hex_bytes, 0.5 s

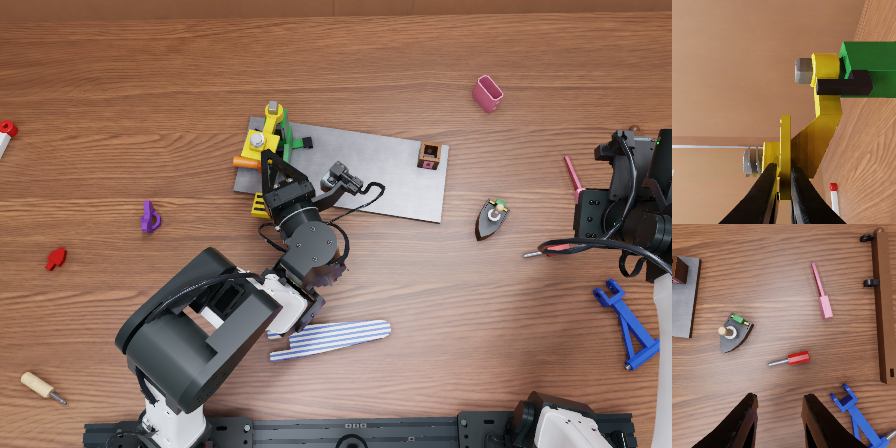R 335 688 254, 4 89 45, 100 -2 -6, 27. L -93 750 355, -45 -1 90, -1 100 0, 6. Camera 912, 0 95 33, 100 0 0

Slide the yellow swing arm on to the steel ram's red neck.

7F88567E57F87E1843B528847F97C87EE6AA7FBFFF
